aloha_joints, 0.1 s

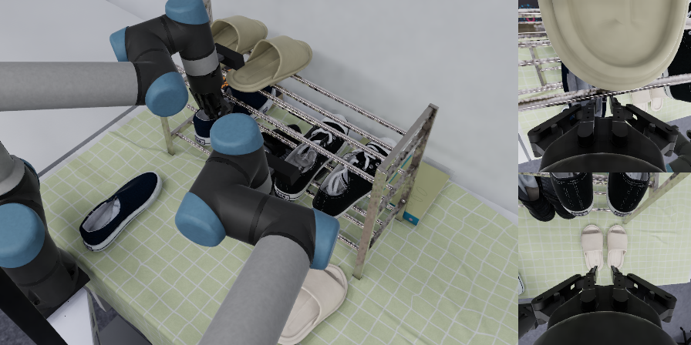R joints -164 -111 125 -108 -99 16, 303 -109 261, 10 -13 -99, 0 -99 13, 28. L joints -207 -93 110 -114 -98 -20, 474 165 264, 3 -18 -98, -13 -98 17, 24. Camera -90 -412 1065, 49 40 -78, 63 -78 0
[-3.615, -1.615, 1.920, -1.985, -1.713, -0.354, 0.28, -2.860, -1.930, 2.180, -1.876, -1.721, 0.271, 0.33]

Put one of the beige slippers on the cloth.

[-3.634, -1.666, 1.810, -1.825, -1.683, -0.384, 0.28, -2.860, -1.930, 2.180, -1.876, -1.721, 0.271, 0.33]
